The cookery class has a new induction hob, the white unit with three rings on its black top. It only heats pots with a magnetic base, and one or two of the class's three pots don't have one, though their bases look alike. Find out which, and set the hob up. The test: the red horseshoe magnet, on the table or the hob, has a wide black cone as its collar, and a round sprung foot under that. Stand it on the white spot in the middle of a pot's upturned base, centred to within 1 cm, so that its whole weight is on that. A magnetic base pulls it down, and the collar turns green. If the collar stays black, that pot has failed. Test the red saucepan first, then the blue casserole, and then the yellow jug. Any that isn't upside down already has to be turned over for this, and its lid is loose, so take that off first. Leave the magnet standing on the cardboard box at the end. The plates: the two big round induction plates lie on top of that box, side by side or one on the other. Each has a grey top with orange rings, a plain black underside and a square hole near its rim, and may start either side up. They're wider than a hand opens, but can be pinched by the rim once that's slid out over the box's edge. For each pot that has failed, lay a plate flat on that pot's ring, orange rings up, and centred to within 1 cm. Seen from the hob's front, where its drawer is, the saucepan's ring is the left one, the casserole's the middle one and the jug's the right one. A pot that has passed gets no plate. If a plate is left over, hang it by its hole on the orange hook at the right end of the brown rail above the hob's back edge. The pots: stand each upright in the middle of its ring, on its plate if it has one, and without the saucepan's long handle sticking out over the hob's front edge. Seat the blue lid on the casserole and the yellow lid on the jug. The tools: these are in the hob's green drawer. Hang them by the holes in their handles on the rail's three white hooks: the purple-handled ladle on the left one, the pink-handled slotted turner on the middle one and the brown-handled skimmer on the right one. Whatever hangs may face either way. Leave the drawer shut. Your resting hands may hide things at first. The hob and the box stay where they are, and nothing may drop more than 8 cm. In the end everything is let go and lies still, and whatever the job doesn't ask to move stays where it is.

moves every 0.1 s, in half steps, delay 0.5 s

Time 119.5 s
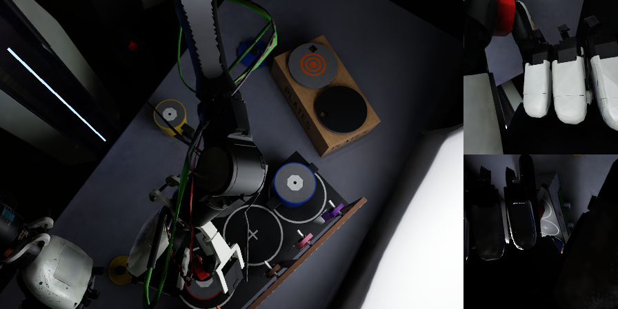C574 R428656237469594515415466541090 L489654246526596508410527466015

L499510494500498502490
L499512496
L497508495
L496502497
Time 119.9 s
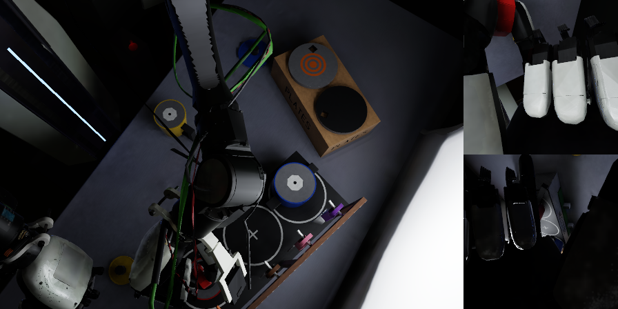C574 R428656237469594515415466541090 L490656243525596510411527462015

L496498497
L498498498
hold
hold
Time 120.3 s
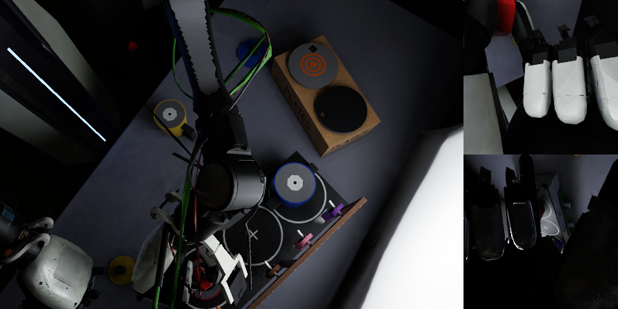C574 R428656237469594515415466541090 L490658243524596510412526461015

L496498497
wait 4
L499506496
L499512494
L501514494500500502490
L502514498
L502512500
L500512500
